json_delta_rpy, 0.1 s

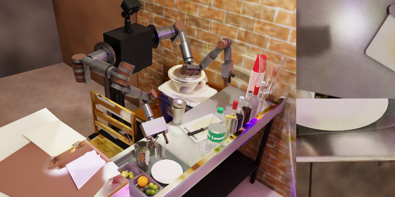R 670 -291 117, 78 -24 -57, 29 96 0, 72. L 655 379 235, 22 -9 -97, 29 -94 15, 72. Base. Camera 1511 -1210 1283, -59 57 -56, 70 72 0

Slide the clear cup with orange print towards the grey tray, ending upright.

{"right": {"position": {"x": -5.5, "y": -1.2, "z": 3.8}, "rotation": {"roll": -0.3, "pitch": -0.2, "yaw": -0.3}}}
